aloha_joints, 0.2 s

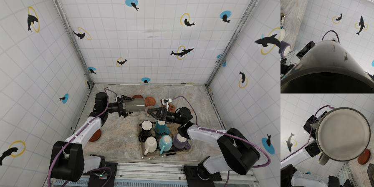R joints 34 85 34 61 -44 71, 256 14 272, 19 98 12, 46 2 -89, 95. L joints -7 73 43 14 69 -96, 297 116 273, 25 -96 -10, 37 0 93, 80. Camera -124 46 864, 66 3 -75, 4 -100 -1
[-0.124, 1.279, 0.758, 0.243, 1.204, -1.677, 0.83, 0.601, 1.482, 0.597, 1.056, -0.775, 1.240, 1.00]

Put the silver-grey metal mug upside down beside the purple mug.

[-0.124, 1.279, 0.758, 0.243, 1.204, -1.677, 0.40, 0.666, 1.589, 0.694, 0.965, -0.666, 1.221, 1.00]
